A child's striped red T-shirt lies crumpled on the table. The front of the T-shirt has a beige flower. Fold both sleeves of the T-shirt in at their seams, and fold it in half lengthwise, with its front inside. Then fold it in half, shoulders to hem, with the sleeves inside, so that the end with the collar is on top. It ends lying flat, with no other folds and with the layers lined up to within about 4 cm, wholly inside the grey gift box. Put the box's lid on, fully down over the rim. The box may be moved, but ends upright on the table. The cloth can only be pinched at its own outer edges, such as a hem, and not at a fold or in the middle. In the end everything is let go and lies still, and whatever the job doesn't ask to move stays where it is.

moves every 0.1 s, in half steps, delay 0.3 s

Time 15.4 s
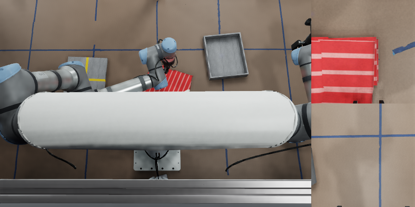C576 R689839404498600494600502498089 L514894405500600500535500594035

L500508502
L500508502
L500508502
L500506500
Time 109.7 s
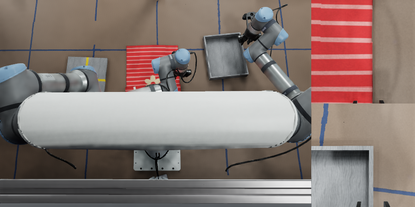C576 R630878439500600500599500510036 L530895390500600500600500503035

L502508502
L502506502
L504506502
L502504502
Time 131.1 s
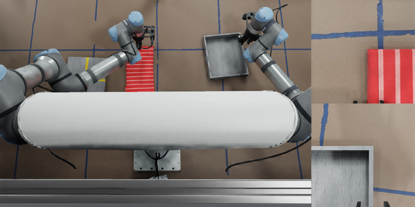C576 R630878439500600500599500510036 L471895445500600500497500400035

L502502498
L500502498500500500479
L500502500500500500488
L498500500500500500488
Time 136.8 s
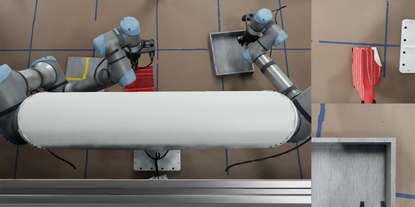C576 R631882439500600500599500511027 L472820377499598482504483402011

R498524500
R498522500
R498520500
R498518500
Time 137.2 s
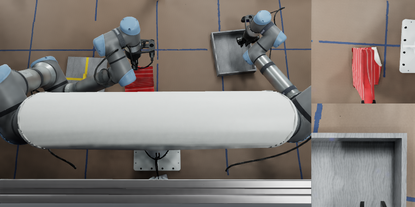C576 R631886439500600500599500511027 L472820377499598482504482402011

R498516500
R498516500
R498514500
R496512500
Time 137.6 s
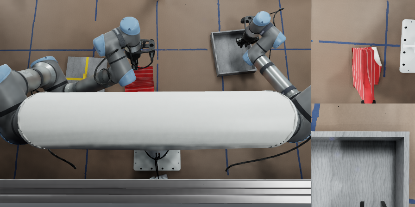C576 R631888439500600500599500511027 L472820377499598482504482402011

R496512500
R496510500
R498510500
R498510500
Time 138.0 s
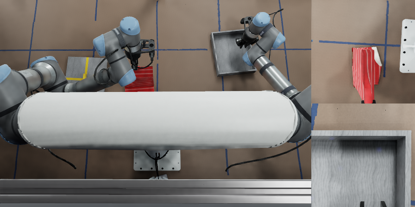C576 R631890439500600500599500511027 L472820377499598482504482402011

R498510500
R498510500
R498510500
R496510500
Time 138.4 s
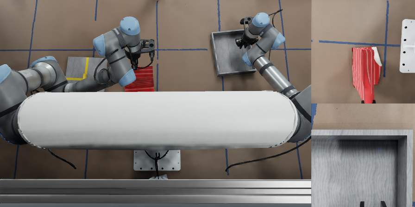C576 R631891439500600500599500511027 L472820377499598482504482402011

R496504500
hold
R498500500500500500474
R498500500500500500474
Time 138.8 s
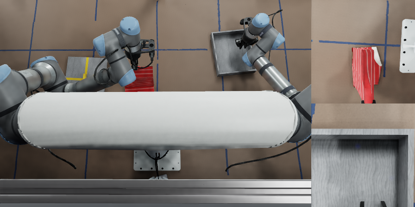C576 R631892439500600500599500511027 L472820377499598482504482402011

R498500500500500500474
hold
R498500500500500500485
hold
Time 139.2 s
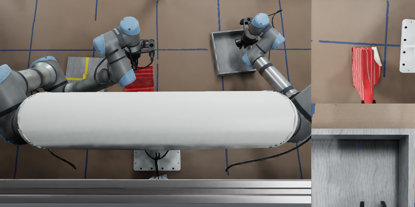C576 R631892439500600500599500511021 L472820377499598482504482402011

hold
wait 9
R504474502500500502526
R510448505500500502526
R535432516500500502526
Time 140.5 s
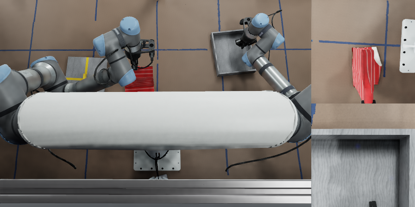C576 R631892439500600500599500511001 L472820377499598482504482402011

R559426527500500500526
R557440527500500500515
R551456523
R537470516
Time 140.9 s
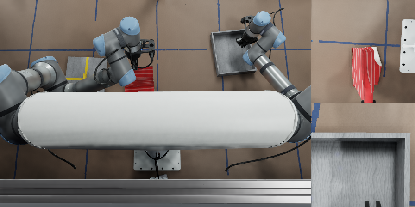C576 R632886440499600500599501511027 L472820377499598482504482402011

R525480513
R518486509
R516490507
R514492507
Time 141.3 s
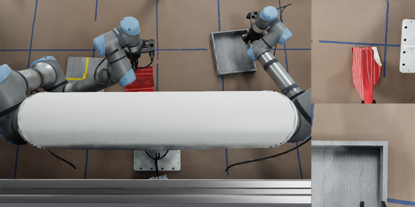C576 R638881443499600500599500511027 L472820377499598482504482402011

R512492507
R510494505
R510494505
R510494505
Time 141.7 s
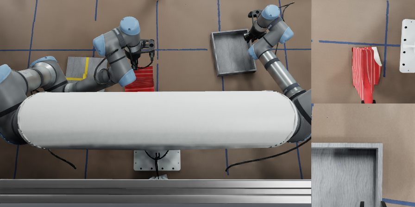C576 R639880443499600500599501511027 L472820377499598482504482402011

R510494505
R510494505
R510494503
R508494504
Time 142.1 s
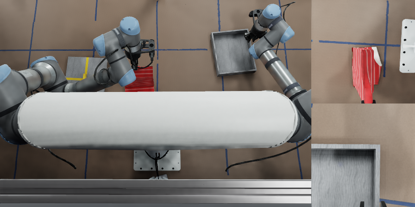C576 R640880444499600500599501511027 L472820377499598482504482402011

R508494504
R508494504
R508494504
R508494504
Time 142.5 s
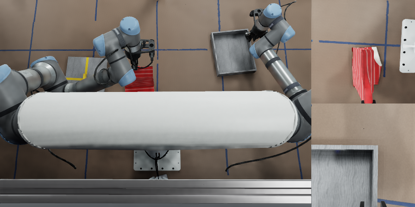C576 R641879444499600500599501511027 L472820377499598482504482402011

R508496504
R506496504
R504498502
R504498502
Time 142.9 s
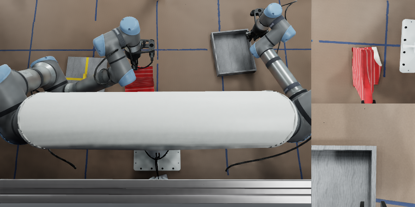C576 R642878445499600500599501511027 L472820377499598482504482402011

hold
hold
hold
hold
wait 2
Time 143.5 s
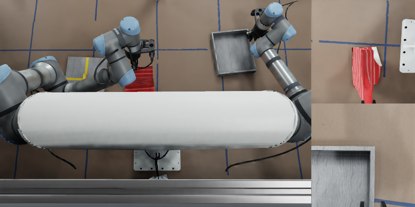C576 R643878445499600500599501511027 L472820377499598482504482402011

hold
hold
hold
hold
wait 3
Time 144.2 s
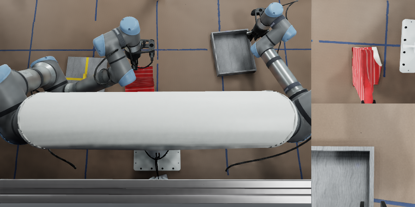C576 R643878445499600500599501511027 L472820377499598482504482402011

hold
hold
hold
hold
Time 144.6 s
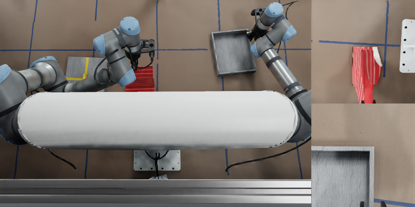C576 R643878445499600500599501511027 L472820377499598482504482402011

hold
R500512500
R500522500
R502532500
R502536500
R504536500
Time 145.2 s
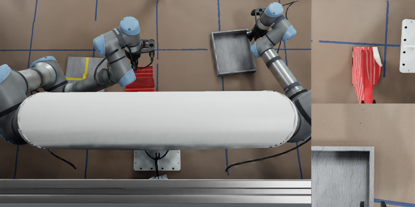C576 R643878445499600500599501511027 L472820377499598482504482402011

R504534500498502500500
R504532500
R502528500
R500526500
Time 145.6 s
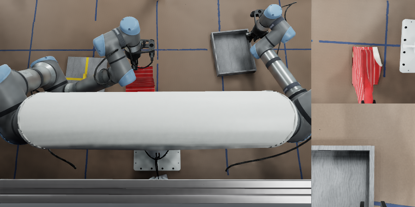C576 R643882445499600500599501511027 L472820377499598482504482402011

R500524500
R500522500
R500520500
R500518500
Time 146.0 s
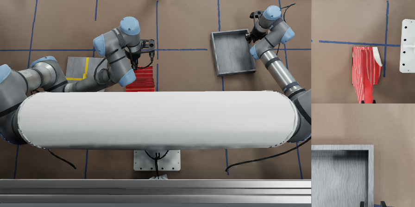C576 R643886445499600499599501510027 L472820377499598482504482402011

R500516500
R500516500
R500514500
R500512500
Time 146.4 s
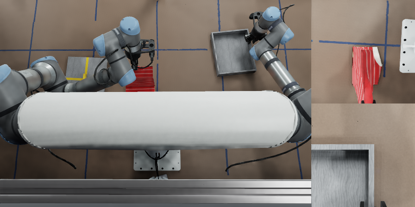C576 R643888445499600499599501510027 L472820377499598482504482402011

R500512500
R500510500
R500510500
R500510500
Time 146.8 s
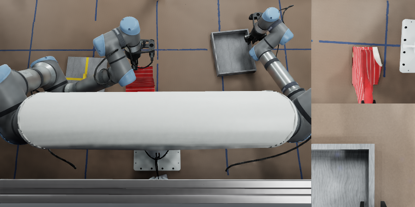C576 R643890445499600499599501510027 L472820377499598482504482402011

R500510498
R500510500
R500508500
R500508500
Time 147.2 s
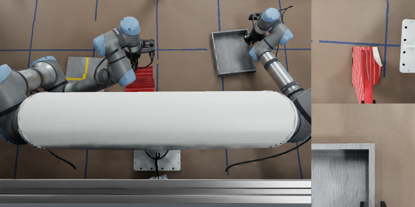C576 R643891445499600499599501510027 L472820377499598482504482402011

R500504500
hold
R500500500500500500474
R500500500500500500474
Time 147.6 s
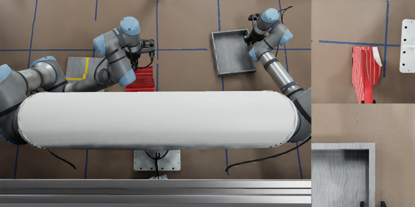C576 R643891445499600499599501510027 L472820377499598482504482402011

R500500500500500500474
hold
R500500500500500500485
R500500500500500500491
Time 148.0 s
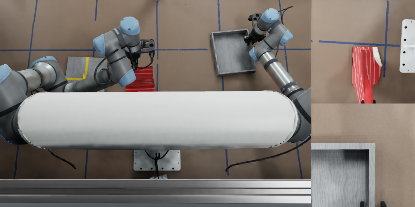C576 R643892445499600499599501510015 L472820377499598482504482402011

R500500500500500500491
R500500500500500500491
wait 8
R500464500
R500428500
R500392500
R504370500
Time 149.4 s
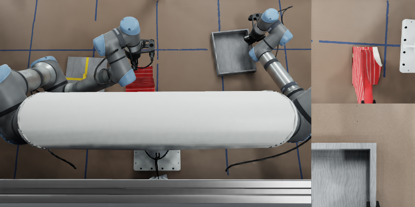C576 R643892445499600499599501510009 L472820377499598482504482402011

R504394498
R504424498
R504456498
R504476498
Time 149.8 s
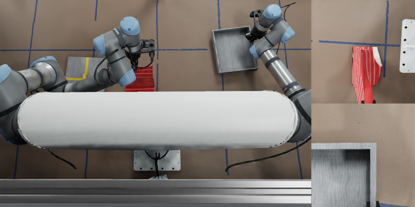C576 R643881445499600499599501510009 L472820377499598482504482402011

R504488500
R504494500
hold
hold
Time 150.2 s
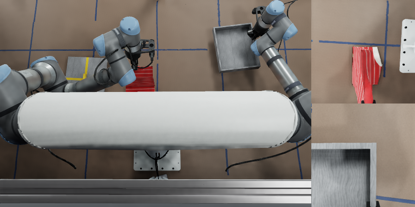C576 R643874445499600499599501510009 L472820377499598482504482402011

hold
R500504500
R498504500
hold
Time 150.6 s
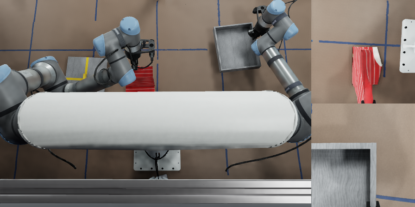C576 R643873445499600499599501510009 L472820377499598482504482402011

hold
hold
hold
hold
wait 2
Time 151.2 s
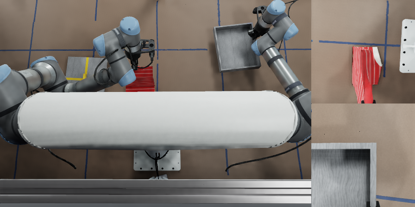C576 R643874445499600499599501510009 L472820377499598482504482402011

hold
R480502507
R427512524500500498491
R344528542500502496491
R244546555500502494491
R272542546
R192550540500504494491
R263538524
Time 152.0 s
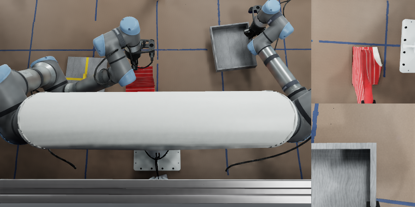C576 R632876448500600499599500510009 L472820377499598482504482402011

R180542508
R250530499
R164532475500504500491
R238524473
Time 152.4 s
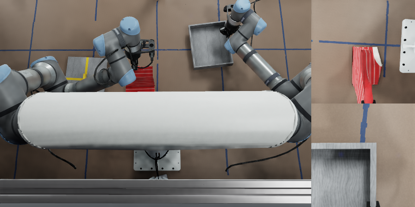C576 R603881453502600499600498509009 L472820377499598482504482402011

R163520445502506502491
R241514451
R186508422502506502491
R262502434
